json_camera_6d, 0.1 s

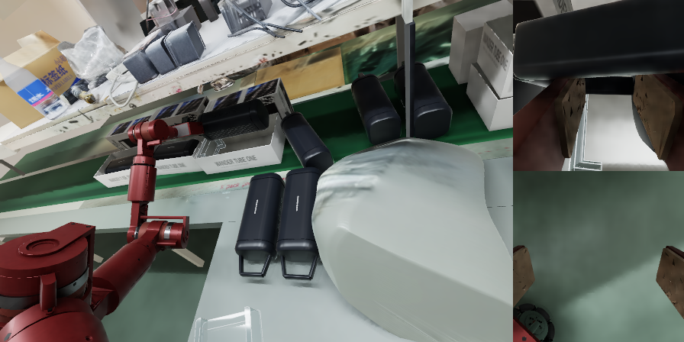R 738 570 292, 60 31 73, 70 24 -67, 74. L -224 -158 959, 42 -18 89, 89 -12 -44, 27. Base. Head 46 56. Camera 628, -42 -62 -66
{"right": {"position": [0.738, 0.570, 0.292], "rotation": [0.385, -0.920, 0.075, 0.699, 0.237, -0.674], "gripper": 0.074}, "left": {"position": [-0.224, -0.158, 0.959], "rotation": [-0.188, -0.976, -0.113, 0.890, -0.120, -0.440], "gripper": 0.027}, "base": [0.000, 0.000, 0.000], "head": [0.801, 0.978]}

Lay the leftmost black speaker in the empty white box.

{"right": {"position": [0.738, 0.570, 0.292], "rotation": [0.384, -0.920, 0.075, 0.700, 0.237, -0.674], "gripper": 0.074}, "left": {"position": [-0.222, -0.155, 0.961], "rotation": [-0.197, -0.975, -0.105, 0.888, -0.132, -0.441], "gripper": 0.068}, "base": [0.000, 0.000, 0.000], "head": [0.802, 0.978]}
